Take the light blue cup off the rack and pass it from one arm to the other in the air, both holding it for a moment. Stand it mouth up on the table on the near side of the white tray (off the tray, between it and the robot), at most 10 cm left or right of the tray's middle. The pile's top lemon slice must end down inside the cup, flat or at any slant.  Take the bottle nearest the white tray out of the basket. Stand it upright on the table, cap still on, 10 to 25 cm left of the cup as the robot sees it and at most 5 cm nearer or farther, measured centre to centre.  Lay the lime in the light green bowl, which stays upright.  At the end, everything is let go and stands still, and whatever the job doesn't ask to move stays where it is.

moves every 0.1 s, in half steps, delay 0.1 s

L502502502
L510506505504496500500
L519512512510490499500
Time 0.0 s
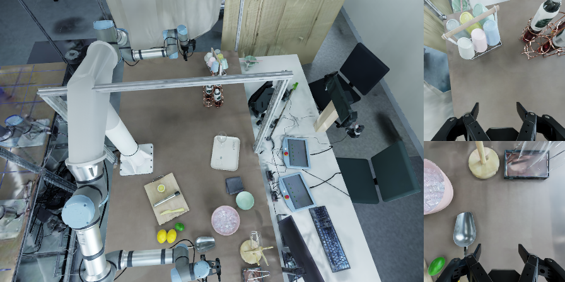C563 R496902240502600499511499401087 L448878665503599510497510401088

L534518517516484498500
L550526523523476494500
L566532529527470491500
L581538530533464487500
L598540530536460481500
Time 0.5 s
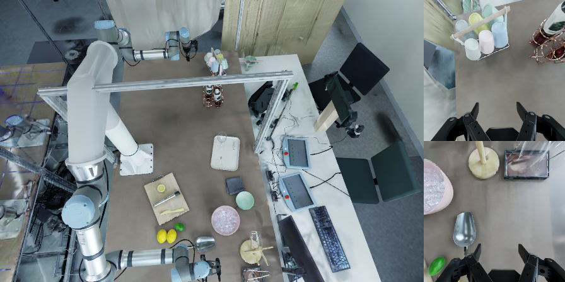C563 R496902240502600499511499401087 L453882668504598519507518402088

L612542527539456474500
L623544520539454468500
L633542513538454460500
L641542502537454451500
L645538492534454445500
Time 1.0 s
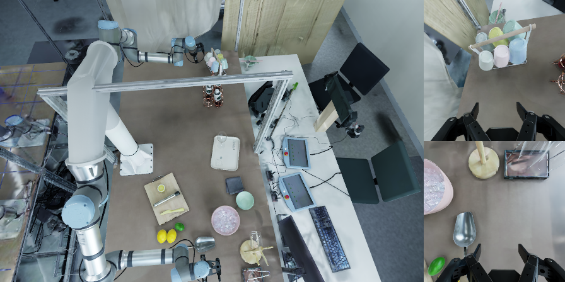C563 R496902240502600499511499401087 L469888672510592539532534412088

L647536480530456441500
L644532468524460436500
L639530457520464436500
L629526450514468435500
L618524445510472439500
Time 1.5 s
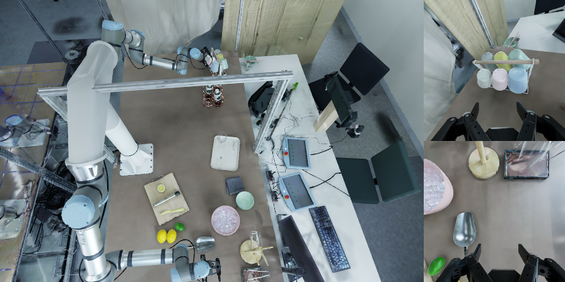C563 R496902240502600499511499401087 L490893670525579556561533428088

L604520446506476442500
L589516449503480450500
L571512455502486458500
L552508465501490468500
L533506475500494480500
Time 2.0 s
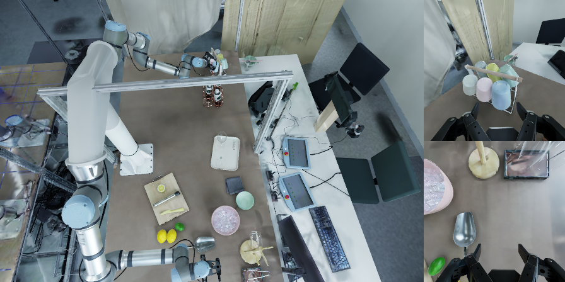C563 R496902240502600499511499401087 L505896662538568563576515437088

L519504486499496488500
L511502491501498494500
L507500495
L504500496
L504500496
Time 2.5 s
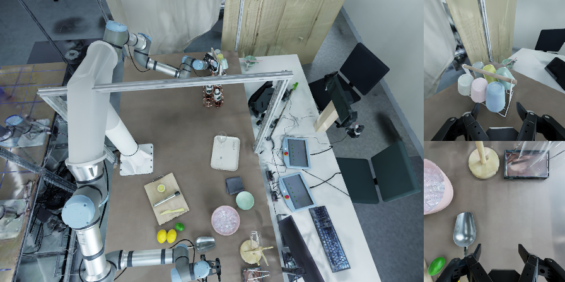C563 R496902240502600499511499401087 L508897660541565564579510439088

hold
hold
hold
hold
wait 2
L503506510500500500482
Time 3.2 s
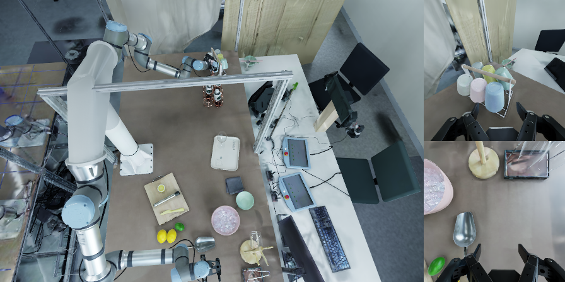C563 R496902240502600499511499401087 L509897660541565564579510439088

L508514517500498500482
L514520525500498500482
L519524530
L521526532498496500493
L517522528
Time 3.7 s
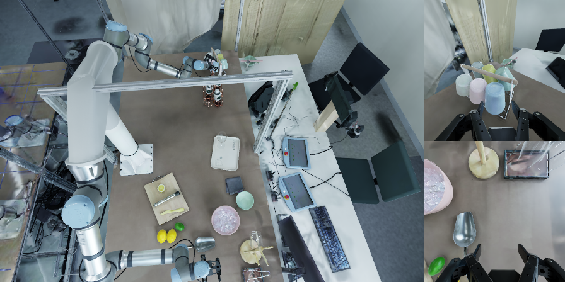C563 R496902240502600499511499401087 L510899662541565565579511440070

L519520530
L519520532
L519518530
L517516528
L516514524
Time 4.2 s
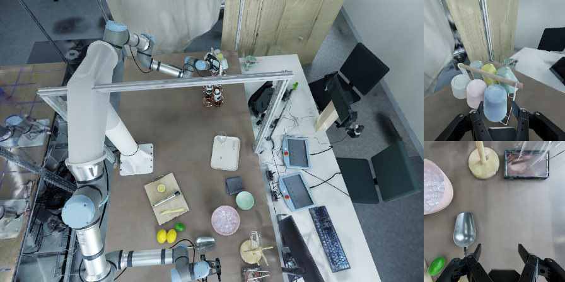C563 R496902240502600499511499401087 L513903666540565565580510441070

L512510519
L511506515
L507502511
L505500507
L504500504500500498492
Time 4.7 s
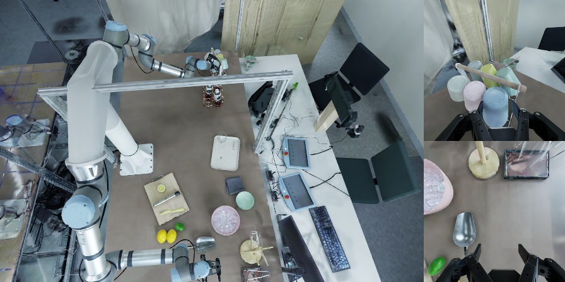C563 R496902240502600499511499401087 L514905669540565565580510441070

L504498504500500498492
L502498502500500498470
L502498502500500500470
L500498500500500500476
L500498500500500500478
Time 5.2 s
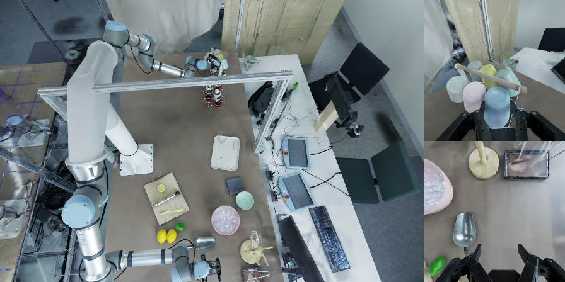C563 R496902240502600499511499401087 L515905670540565565580510441061

L500500500500500500481
L500500500500500500481
L498500500500500500481
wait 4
L494492497
L491484493
L491472493
L495462493
L497456494
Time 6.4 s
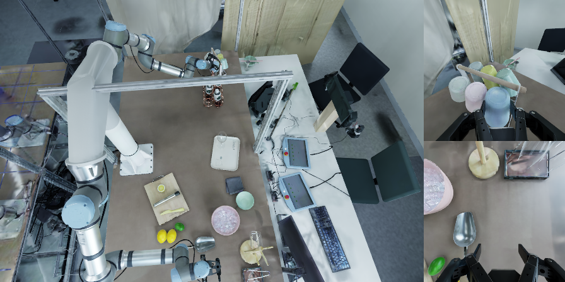C563 R496902240502600499511499401087 L514903669540565565580510441059

L501452494
L500452496
L502450496
L502450496
L502456496
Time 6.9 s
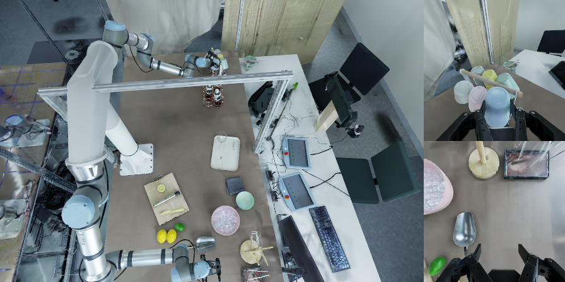C563 R496902240502600499511499401087 L514896668540565565580510441059

L502456496
L502456496
L502454496
L502452496
L502452496
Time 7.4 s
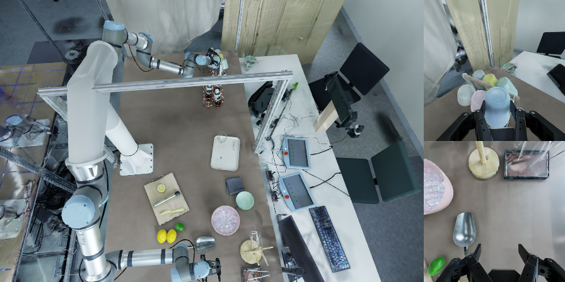C563 R496902240502600499511499401087 L514889668540565565580510441059

L502450496
L500450496
L500456496
L500468498
L500480500
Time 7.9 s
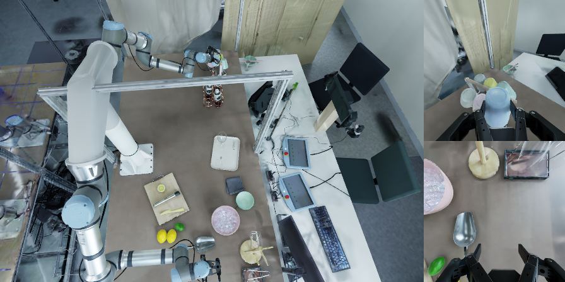C563 R496902240502600499511499401087 L514882667540565565580510441059

L500490500
L502496500
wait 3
L504498496
L509494489500500504490
L518488476499498510490
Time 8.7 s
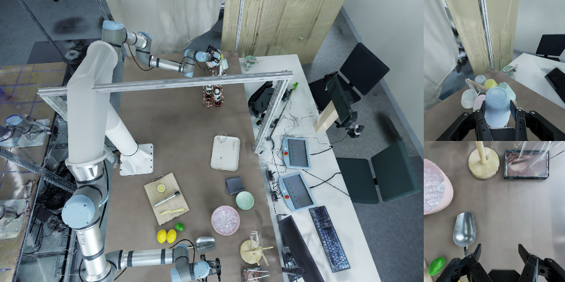C563 R496902240502600499511499401087 L514880667540565565580510441059

L528480459498498516490
L540468438498496522490
L548456418495496526490
L552440397493494529490
L554424379490494535490
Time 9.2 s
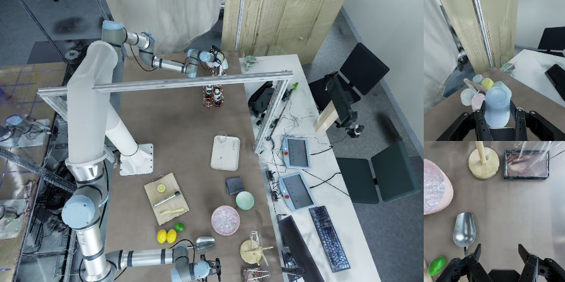C563 R496902240502600499511499401087 L519877660533569564580516442059

L550408360488494539490
L542392341486494541490
L531376326486492543490
L518360313484492543490
L504344301482490544490
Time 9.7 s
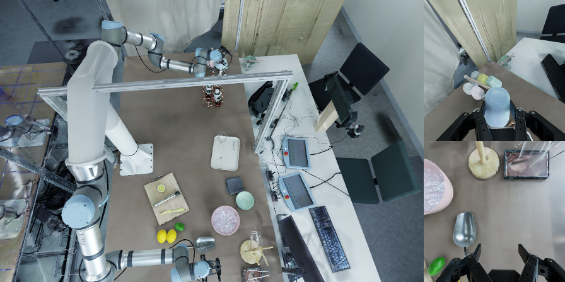C563 R496902240502600499511499401087 L526863639516578561577529443059

L486332292478490544490
L484368338483492532490
L472362334481492530490
L459356329481492530490
L446340316479492530490
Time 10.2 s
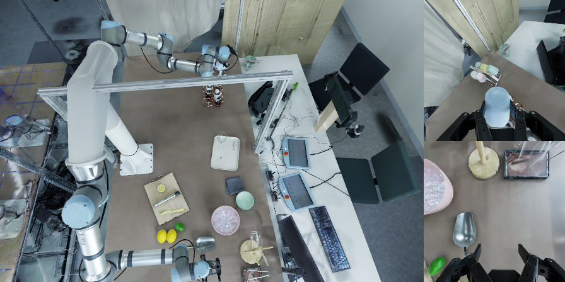C563 R496902240502600499511499401087 L525842612497585553573539443059

L452372351482494524490
L443366348482492524490
L437366347480492522490
L427358340480492522490
L421358340480492522490
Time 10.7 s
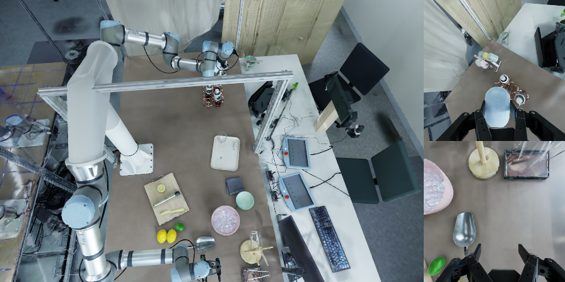C563 R496902240502600499511499401087 L517821588482588544570543442059

L420366351480492520490
L426382370482492516490
L438404393485494513490
L454430421489496509490
L471454449493498505490
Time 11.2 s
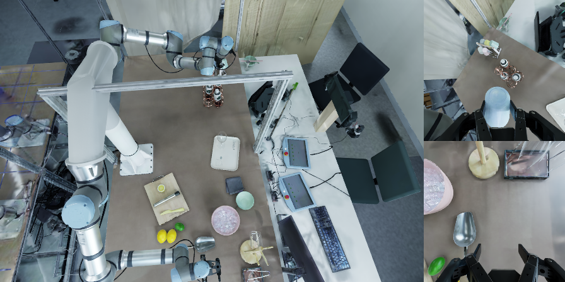C563 R496902240502600499511499401087 L506802567472590534568544441059

L483474470
L491486485
L495494493
L498496496
hold
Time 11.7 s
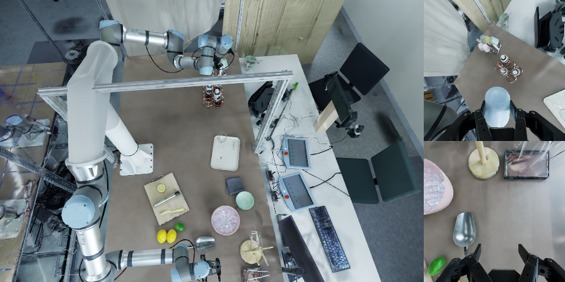C563 R496902240502600499511499401087 L503798562470590532567544440059

L501508468496498504490
L499532389483492514490
L493562282469482529490
L492562296471484527490
L480574217462476536490
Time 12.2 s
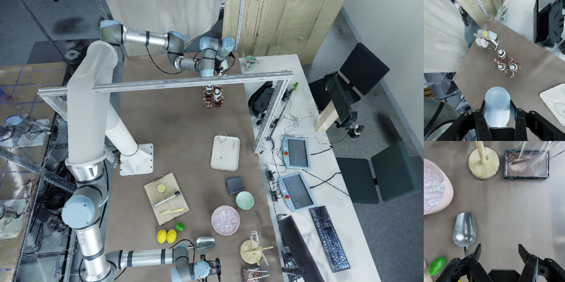C563 R496902240502600499511499401087 L503800551465590526567543440059

L480556279471480527490
L467560223464474535490
L473544288473478526490
L465542261473476529490
L466534294477478526490
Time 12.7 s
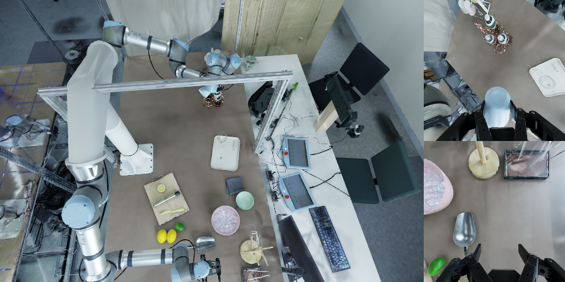C563 R496902240502600499511499401087 L500809514449586506567544440059

L473526345484484519490
L480518398491488513490
L488512443495494508490
L493508471
L495506485
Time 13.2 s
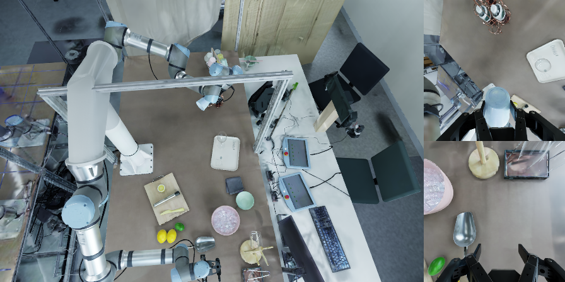C563 R496902240502600499511499401087 L496812493442581494568545442059

L497506492
L498504496
L500504498
hold
hold
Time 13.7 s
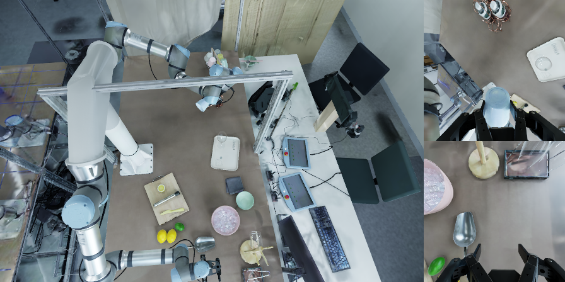C563 R496902240502600499511499401087 L496813491441580494568546442059

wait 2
R503498510498498498500
R512494543491494493500
R523486595483488484500
R532472660477482470500
R536454731476476455500
R527458698482480462500
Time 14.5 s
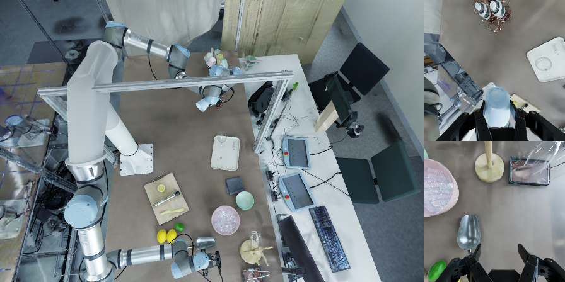C563 R499901250508599493515492401087 L496813491441580494568546442059

R518436749489478451500
R501410792500478442500
R496422741505482452500
R476396779515482445500
R476418707516486459500
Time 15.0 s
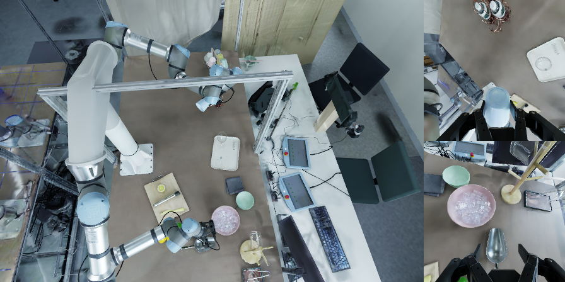C563 R502892287534593489523481404087 L496813491441580494568546442059

R457394735526486456500
R440378743534488457500
R447398694531490467500
R442394681533492469500
R450414638528494477500
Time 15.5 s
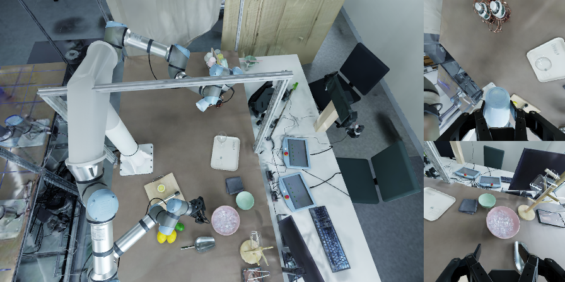C563 R496876321554584504526488404087 L496813492441580494568546442059

R464438597522496484500
R476460560513498491500
R487478533509500495500
R492488515
R497494508
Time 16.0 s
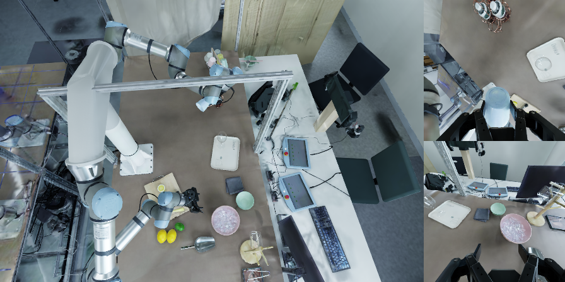C563 R491868335561578513527496404087 L496813492441580494568546442059

R498496504
hold
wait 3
R505502511502500500500
R520504542509498495500
R541504594521496488500
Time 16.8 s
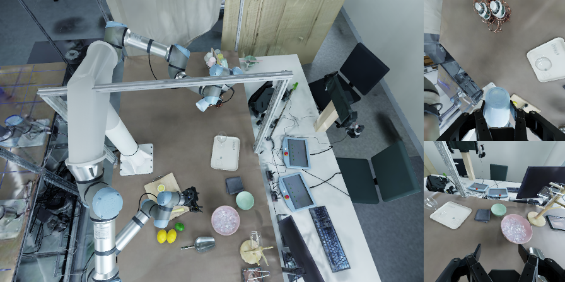C563 R490867336561578514527497404087 L496813492441580494568546442059

R561504657536496481500
R576498725555496475500
R578486789573496473500
R559486741562496480500
R547472780574496481500
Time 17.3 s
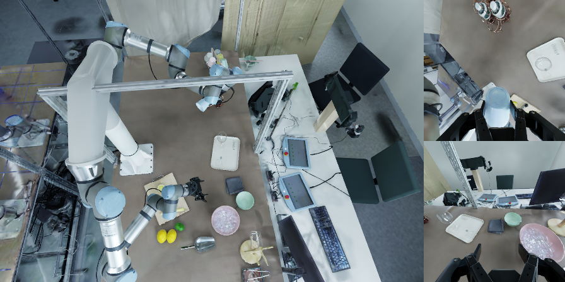C563 R499867362568567531529514405087 L496813492441580494568546442059

R528476708556496487500
R517458757573496489500
R498436803591496493500
R493444753579498496500
R472422787595496499500
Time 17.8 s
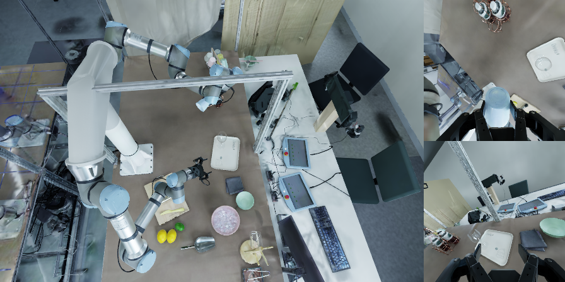C563 R504862400571545553533545417087 L496813492441580494568546442059

R473440710572498501500
R454418741588496507500
R432396761601496514500
R441412709583496514500
R424396720594494521500
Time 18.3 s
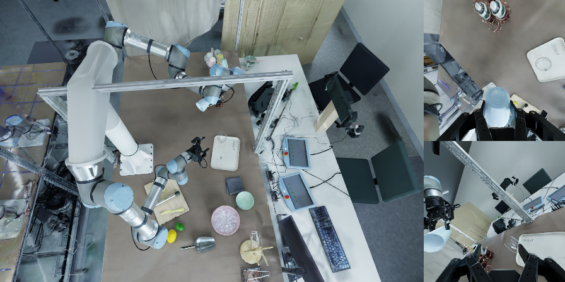C563 R498850438570518569533578446087 L496813492441580494568546442059

R413388708596494526500
R406380704602494530500
R404382683597494532500
R415396650584494528500
R435422608564494522500
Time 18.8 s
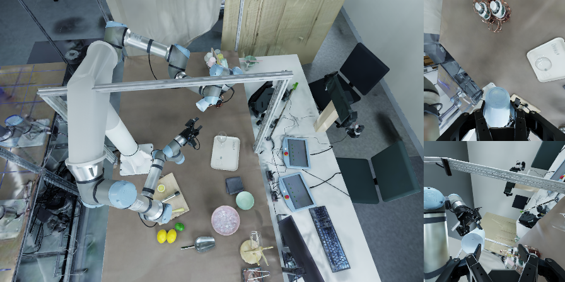C563 R486833469568490573523597492087 L496813492441580494568546442059

R457448570541496516500
R476470540523498510500
R488486521512498505500
R495494512506500503500
R497498506
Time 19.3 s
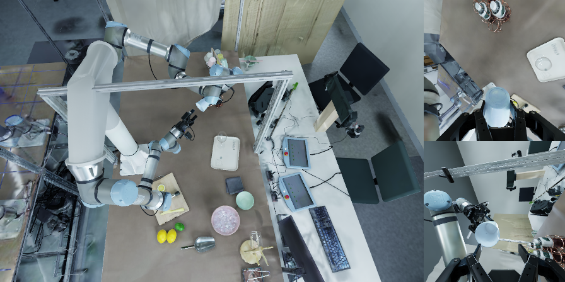C563 R479826480567480571514598514087 L496813492441580494568546442059

R498500504
R500500504
hold
hold
R510500501500500500460
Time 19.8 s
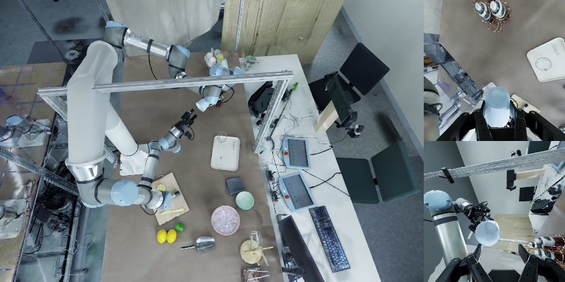C563 R479825480568479571514598515087 L496813492441580494568546442059

R518498502500500500460
R526498503498502500460
R532496503
R532496503498502500466
R532496503498502500481
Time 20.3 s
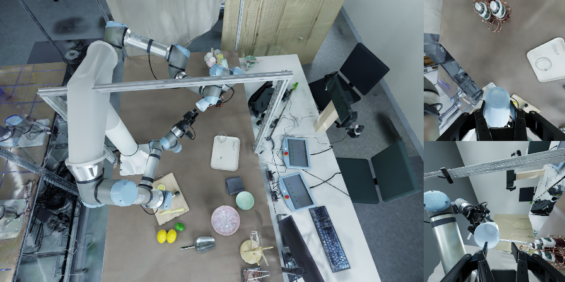C563 R481825481568480571514598515053 L496813492441580494568546442059

R530496503500502500493
R522496502500502500493
R520496504500502500478
R516496506500502500479
R515496508500500500479
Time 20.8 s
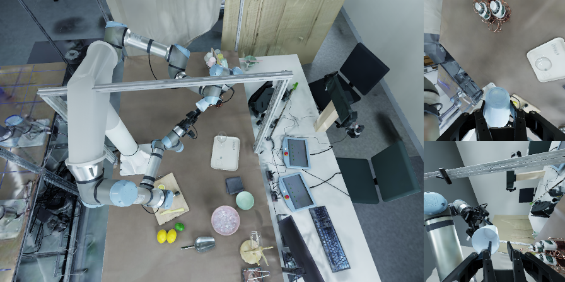C563 R485825482569480570514598514040 L496813492441580494568546442059

R513496507500500500479
R513496507500500500492
R511496507
R511496507
R511496507
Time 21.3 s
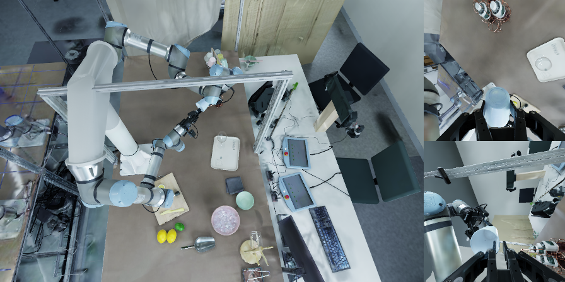C563 R487825483569480570514598514019 L496813492441580494568546442059

R509496507
R510496505
R508496503
R508498503
R508498503
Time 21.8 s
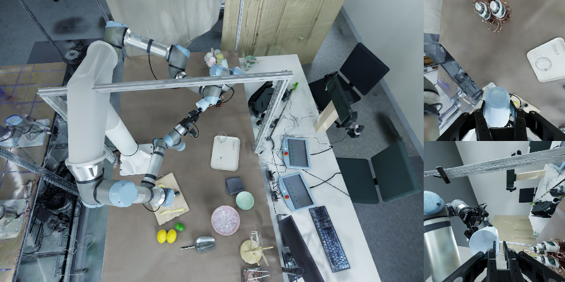C563 R488824484569480570514598514019 L496813492441580494568546442059

R508498503
R508496503
R508496503
R508496503
R508496503
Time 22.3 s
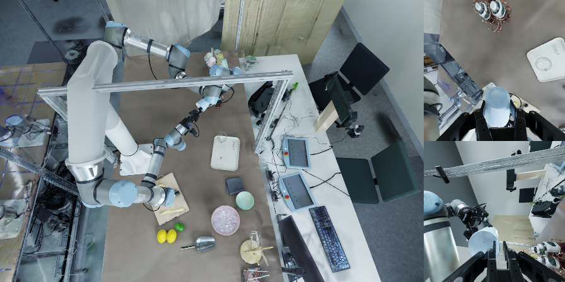C563 R488824485569480570514598514019 L496813492441580494568546442059

R508496505
R506498503
R506498503
R504498500
R504498500500500500480
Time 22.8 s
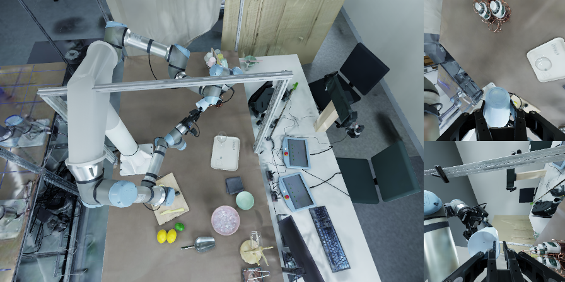C563 R489824486569480570514598514019 L496813492441580494568546442059

R502498498500500500480
R502498498500500500480
hold
R502498498500500500492
R502500498500500500495
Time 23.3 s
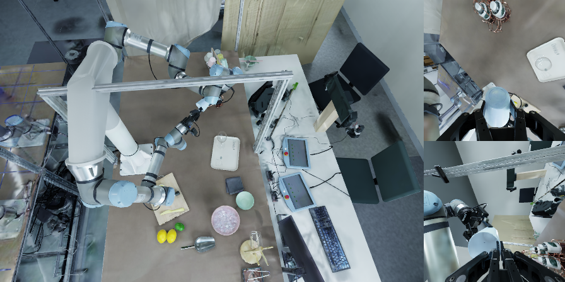C563 R489824486569480570514598514004 L496813492441580494568546442059

R502500498500500500495
R502500498500500500495
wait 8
L498500500500500500529
L498500500500500500529
L498500500500500500529
L498500500500500500529
